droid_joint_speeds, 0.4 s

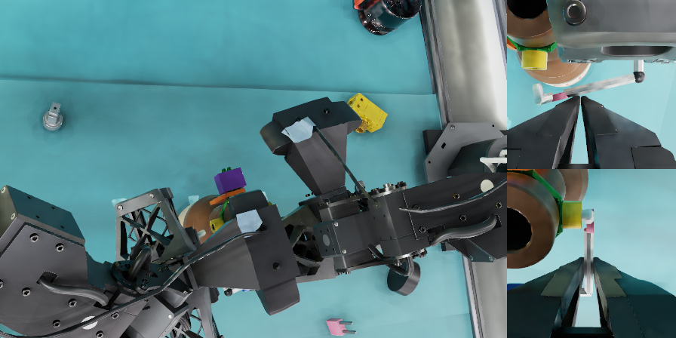R joints 9 12 1 -1 78 85, -78 -66 141, 2 -2 -100, 28 -96 2, 4. L joints -20 3 23 34 37 -59, -89 31 130, 15 -56 -82, -96 -27 1, 0. Camera -114 199 696, 19 -38 -90, -9 -92 37

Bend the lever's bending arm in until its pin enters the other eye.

[0.00, 0.00, 0.00, 0.00, 0.00, 0.00, 1.00, 0.00, 0.00, 0.00, 0.00, 0.00, 0.01, 1.00]
